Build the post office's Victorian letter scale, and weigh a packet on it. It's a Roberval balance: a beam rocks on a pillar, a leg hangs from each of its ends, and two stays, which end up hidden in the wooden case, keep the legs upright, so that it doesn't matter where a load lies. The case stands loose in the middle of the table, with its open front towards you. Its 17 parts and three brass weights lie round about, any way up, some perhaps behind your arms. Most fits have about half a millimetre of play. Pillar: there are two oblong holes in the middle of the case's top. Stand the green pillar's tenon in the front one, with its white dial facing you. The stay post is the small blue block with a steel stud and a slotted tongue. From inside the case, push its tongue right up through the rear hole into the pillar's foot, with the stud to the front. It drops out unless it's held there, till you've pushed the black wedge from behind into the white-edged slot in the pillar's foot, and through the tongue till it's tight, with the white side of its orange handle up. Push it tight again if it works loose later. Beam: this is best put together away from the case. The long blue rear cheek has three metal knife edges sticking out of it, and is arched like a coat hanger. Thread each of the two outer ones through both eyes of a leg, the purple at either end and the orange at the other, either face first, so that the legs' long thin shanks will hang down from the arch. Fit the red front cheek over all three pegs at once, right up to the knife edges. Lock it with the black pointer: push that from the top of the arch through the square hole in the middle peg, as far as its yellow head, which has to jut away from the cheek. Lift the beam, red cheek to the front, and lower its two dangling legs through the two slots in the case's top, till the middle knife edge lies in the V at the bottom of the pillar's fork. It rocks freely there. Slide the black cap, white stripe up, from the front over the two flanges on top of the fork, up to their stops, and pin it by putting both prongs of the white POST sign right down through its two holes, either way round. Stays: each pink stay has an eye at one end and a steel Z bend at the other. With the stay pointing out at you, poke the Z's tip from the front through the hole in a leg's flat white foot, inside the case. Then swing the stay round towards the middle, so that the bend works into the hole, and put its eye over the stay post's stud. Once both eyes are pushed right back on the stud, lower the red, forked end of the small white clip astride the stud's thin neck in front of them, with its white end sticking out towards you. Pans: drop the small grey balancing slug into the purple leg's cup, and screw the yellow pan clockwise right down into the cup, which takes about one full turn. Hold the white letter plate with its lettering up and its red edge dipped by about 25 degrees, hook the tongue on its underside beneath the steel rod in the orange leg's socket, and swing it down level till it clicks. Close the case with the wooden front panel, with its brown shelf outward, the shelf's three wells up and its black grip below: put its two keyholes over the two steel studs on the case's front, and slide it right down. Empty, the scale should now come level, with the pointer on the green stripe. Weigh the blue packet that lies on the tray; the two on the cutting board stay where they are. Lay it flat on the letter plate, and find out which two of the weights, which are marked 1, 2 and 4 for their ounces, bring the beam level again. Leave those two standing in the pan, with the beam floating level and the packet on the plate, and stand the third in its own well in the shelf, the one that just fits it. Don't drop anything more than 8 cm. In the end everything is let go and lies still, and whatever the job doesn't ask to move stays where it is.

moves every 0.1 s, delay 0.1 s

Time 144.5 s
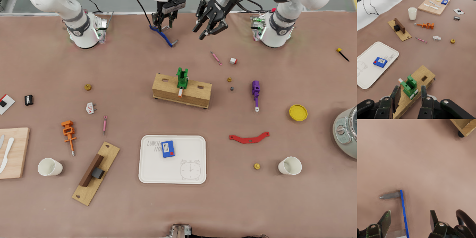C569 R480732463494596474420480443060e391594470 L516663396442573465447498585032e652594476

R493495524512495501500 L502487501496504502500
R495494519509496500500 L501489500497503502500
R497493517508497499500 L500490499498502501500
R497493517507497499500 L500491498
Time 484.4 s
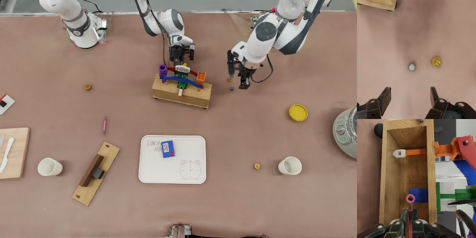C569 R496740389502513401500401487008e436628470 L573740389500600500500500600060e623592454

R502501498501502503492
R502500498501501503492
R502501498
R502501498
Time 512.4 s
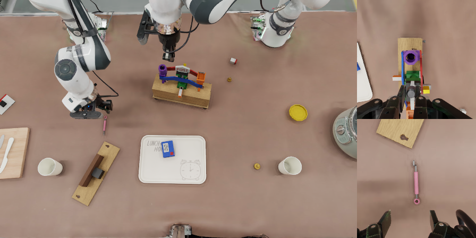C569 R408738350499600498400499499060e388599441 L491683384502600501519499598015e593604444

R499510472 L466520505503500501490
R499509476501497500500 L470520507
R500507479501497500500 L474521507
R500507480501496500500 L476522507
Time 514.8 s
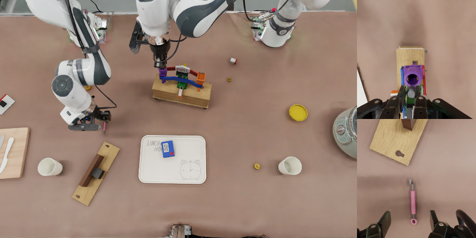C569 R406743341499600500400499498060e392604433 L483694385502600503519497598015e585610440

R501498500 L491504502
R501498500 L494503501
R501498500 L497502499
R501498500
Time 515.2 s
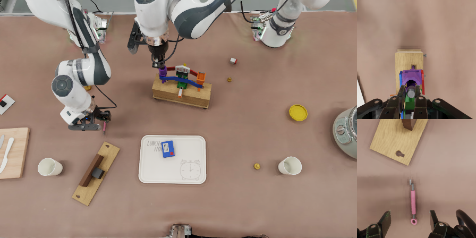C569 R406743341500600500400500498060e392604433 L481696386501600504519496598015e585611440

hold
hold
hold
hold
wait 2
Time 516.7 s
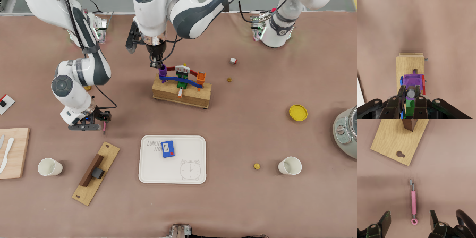C569 R406743340500600500400500498060e392604433 L479696386499600502519498598015e584611441

L508501499
L508501500
L508501500
L508501500
L508501500
L508501500
L508501500
L508499500
L506497500
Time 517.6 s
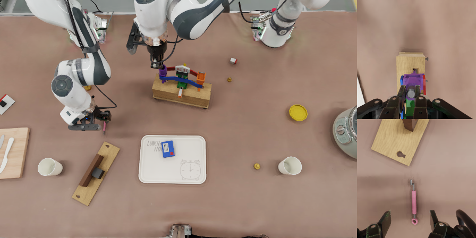C569 R406743340500600500400500498060e392604433 L480697386499600501519499598015e584611441

L505496500
L504497500
L504497500
L504498500
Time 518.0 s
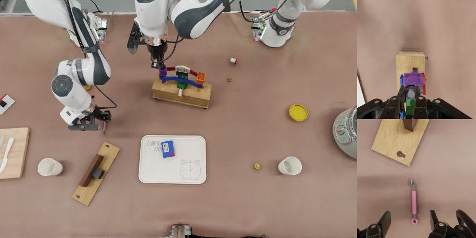C569 R406743341500600500400500498060e392604433 L480697386499600501519499598015e584611441

L504498500
L504498500
L504497500
L504497500
L503497500
L503498500
L502498500
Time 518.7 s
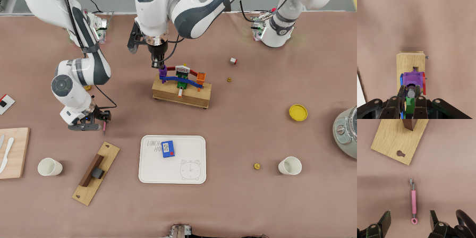C569 R406743341500600500400500498060e392604433 L480697386500600501519499598015e585610441

L502499500
L502499500
L502499500
L502498500
L502498500
L502498500
L502499501
L501499501
hold
L501501501
L500504501
L500506501
L500507500
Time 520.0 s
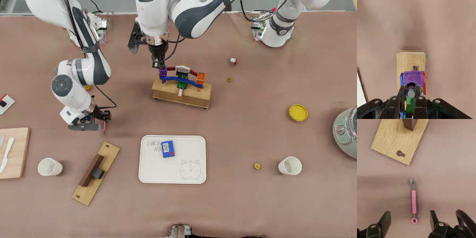C569 R406743341500600500400500498060e392604433 L481697386500600500519500598015e585610441

L500507500
L500507500
L499505500
L499503500
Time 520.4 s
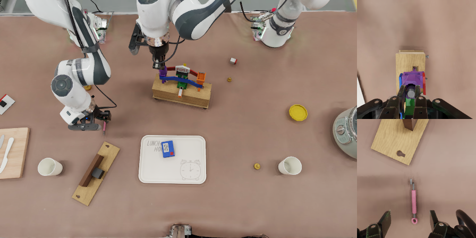C569 R406743341500600500400500498060e392604433 L481699386500600500519500598015e585610441

hold
hold
hold
hold
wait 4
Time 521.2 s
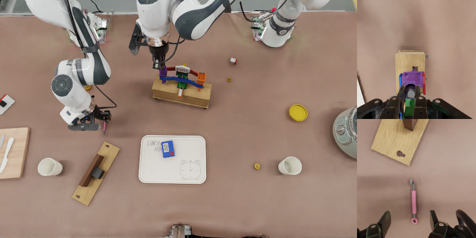C569 R406743341500600500400500498060e392604433 L481700386500600500519500598015e585610442

hold
hold
hold
L500500499
L500500500
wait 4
L500500500500500500514
L500500500500500500508
L500500500500500500508
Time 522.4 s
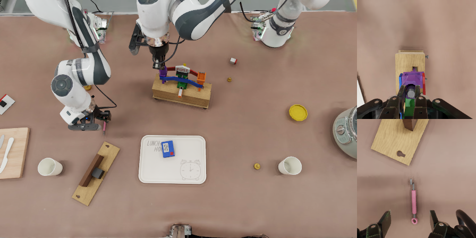C569 R406743341500600500400500498060e392604433 L481700386500600500519500598022e585610441

hold
hold
hold
hold
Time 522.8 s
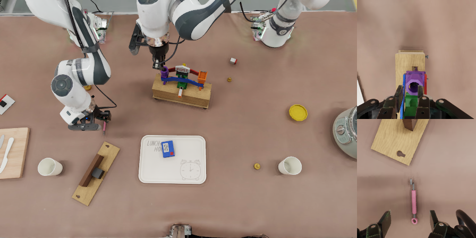C569 R406743341500600500400500498060e392604433 L481700386500600500519500598023e585610441

hold
hold
hold
hold
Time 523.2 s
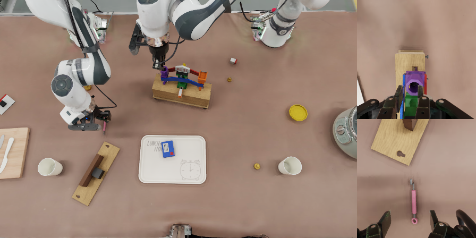C569 R406743341500600500400500498060e392604433 L481700386500600500519500598023e585610441

hold
hold
hold
hold
hold
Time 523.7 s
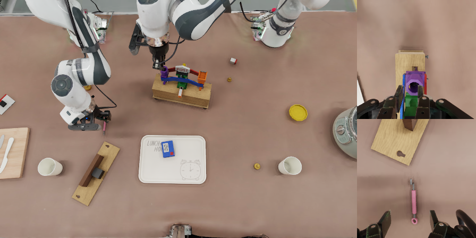C569 R406743341500600500400500498060e392604433 L481700386500600500519500598023e585610441

hold
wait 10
R498507494500500497475
R497513488500500493475
R495520483501501491476
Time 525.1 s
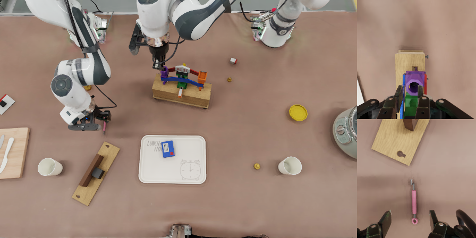C569 R407743340503600500400503497044e391604432 L481700386500600500519500598023e585610441

R493525480501501491490
R494524480501501494500
R499524483500501496500
R504523486
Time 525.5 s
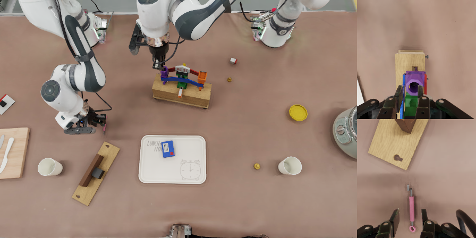C569 R404747338510599500401510498034e390606429 L481700386500600500519500598023e585610441

R506521489
R506520491
R504516491
R503516491
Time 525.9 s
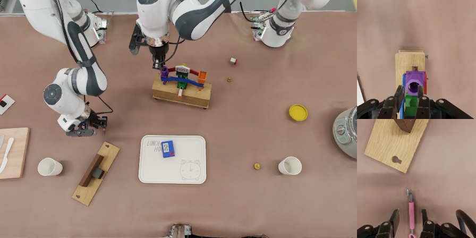C569 R405751337511599500401511498034e391608426 L481700386500600500519500598023e585610441

R502516491
R502516491
R502514491
R502512491
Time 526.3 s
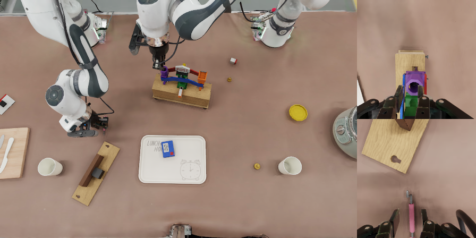C569 R405753337511599500401511498034e392609424 L481700386500600500519500598023e585610441

R502509491
R502508491
R501507492
R501506494
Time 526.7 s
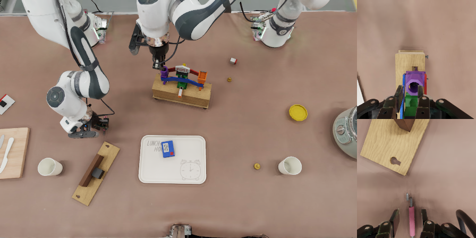C569 R405754336511599500401511498034e392610423 L481700386500600500519500598023e585610441

R501505495
R501505496
R500505496
R500504498
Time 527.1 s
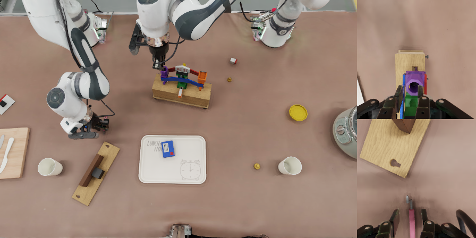C569 R405755335512599499401512498034e393611423 L481700386500600500519500598023e585610441

R500502499
hold
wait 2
R501504500
R501507500501500499500
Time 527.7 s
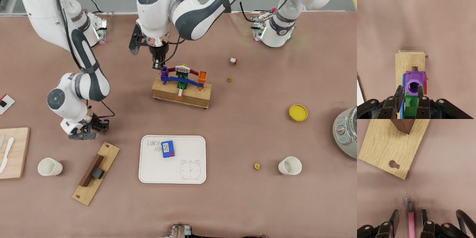C569 R405756335512599500401511498034e393612422 L481700386500600500519500598023e585610441

R501509500
R501507499
R500505499
R500502499
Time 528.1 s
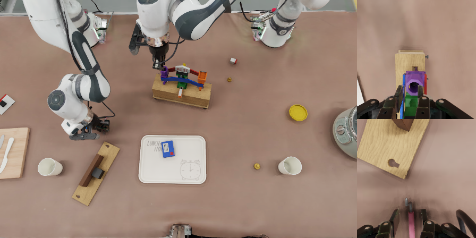C569 R406757335512599500401512498034e393612421 L481700386500600500519500598023e585610441

hold
hold
hold
hold
hold
hold
hold
hold
R500502500
R500502500
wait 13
R500502500501500500465
R500502500501500500465
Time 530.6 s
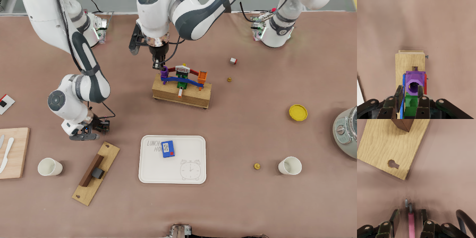C569 R406758335512599500401512498034e393613421 L481700386500600500519500598023e585610441

R500502500501500500466
R501499502501499500481
R502499503501499500492
R502499503501500500492
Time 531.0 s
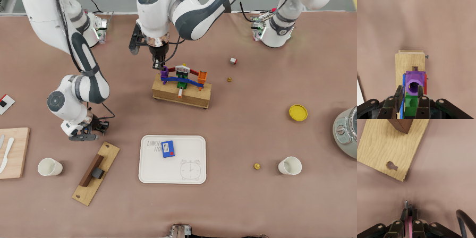C569 R405758334512599500401512498008e393613421 L481700386500600500519500598023e585610441

R502499503501500500492
R502499503
R502499503
R502499503
R502499503
R502499503
R501499503
R501499503
R500499502
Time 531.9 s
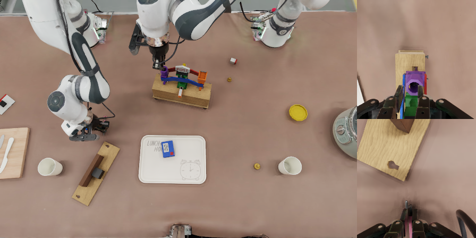C569 R406758335513599501401513498008e393613421 L481700386500600500519500598023e585610441

R500499502
R500499502
R500499502
R500499502
R500499502
R500499502
R500499502
R500499502
R500499502
R500493502 L500494500
R500488502 L500489500
R500481502 L500481500
R499474501 L501474501
R503467503504503501492 L503469502501499500500
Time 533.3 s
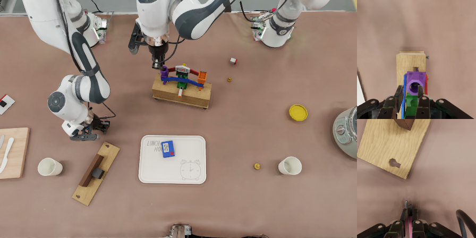C569 R407757336513599502401513499008e393612421 L480697386499600500519500598023e585610442

R507462505508506502492 L505466502502497500500
R514458509513510502492 L509467503505492502500
R520457511516513502492 L512469503508487503500
R524456512519515502492 L517470503512482506500
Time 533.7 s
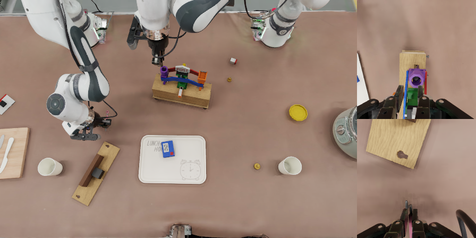C569 R411750339513598513401512507008e393611423 L481690385498600500515500599023e587608442

R525457513521516503492 L520471504514478507500
R525457512522517504492 L524471504516475508500
R524459511523517505492 L527471506517473509500
R525463509523518505492 L529471509518471509500
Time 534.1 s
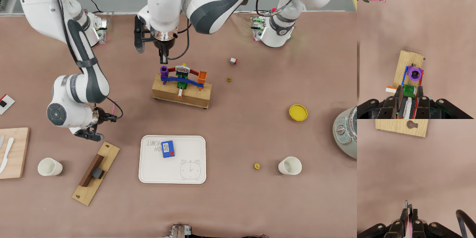C569 R421737347517592535404508527008e394611423 L485682384489599511493488599023e592605441

R527467507524518504492 L530470510518471510500
R529469505524519502492 L530470510517471510500
R530470504524520501492 L528470509517471511500
R531469504524520501492 L527471509516470511500
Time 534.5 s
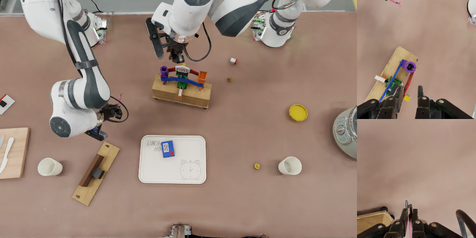C569 R430726354521581555410494544008e395615420 L492673383476594522466470589023e601600444

R532468505525520501492 L527472509516470511500
R534466506525520501492 L527472508516470511500
R535465507525520501492 L527471508517470511500
R535465507525520501492 L526470508517470512500
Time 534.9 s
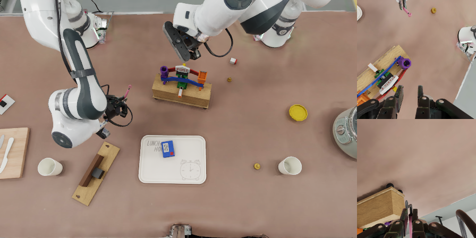C569 R442715360534561572422475558008e395620414 L499665383457587526443452567023e613595450

R534465508525519501492 L526470507516470512500
R534464508525520501492 L526470507516470512500
R533464509525520501492e488498496 L527470508516470512500
R533463510525520501492 L526471508516471511500
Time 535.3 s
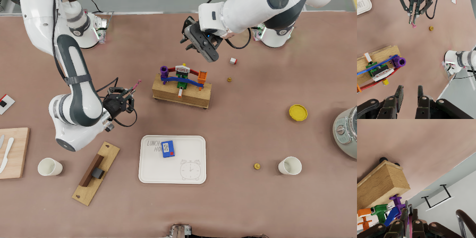C569 R451706365546543578433459562008e395622412 L505657382443579524433439543023e621592456

R533462512525521500492 L525471507515472511500
R532461514526521500492 L522475507513475510500
R531459517526522501492 L518478507512478510500
R531456519526522501492 L508488508510484508500
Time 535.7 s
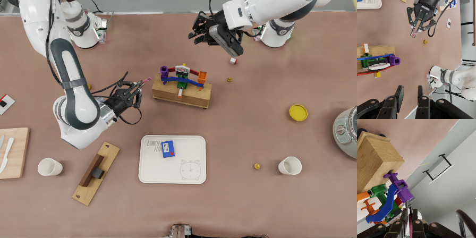C569 R463697368560523577445441560008e393622412 L511650382431571517431429515023e630591464

R531454520526522502492 L499497508508488507500
R531454521525523502492 L493503507505492505500
R531457521525523503492 L488505506503495504500
R531459522525524504492 L490502506502497503500
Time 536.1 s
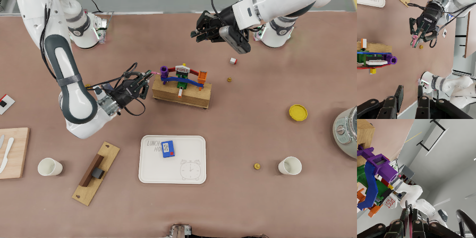C569 R473686373573502568456425549008e392616417 L512650383427567513433426502023e634591468

R531460523525524504492 L492498505502499503500
R531460523525523504492 L495496503502499503500
R529461523526523505492 L496495501501499503500
R526463522525522505492 L496495501501499503500
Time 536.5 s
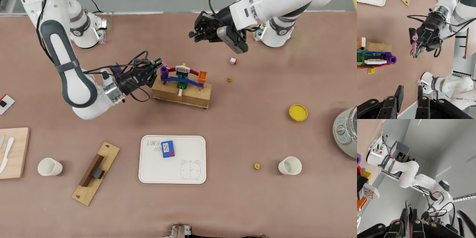C569 R486674379586485549466411532008e390607428 L510652384426567513433426502023e634591468

R523465520523521505492 L496495501501499503500
R518469518520519504492 L496495502502499503500
R515472515518517504492 L496495502502499503500
R510476512516515504492 L496496502
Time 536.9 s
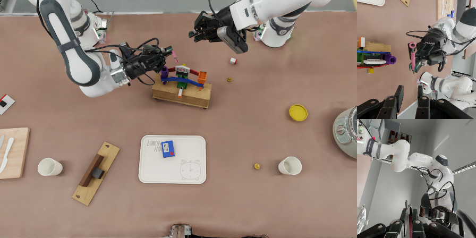C569 R494666384592479532472406518008e387600438 L510651384426566513433425501023e634591468

R507480509514513504492 L497496501
R503484506510511503492 L497496501
R501487504508509503492 L497496501
R498491501505507502492 L497497501
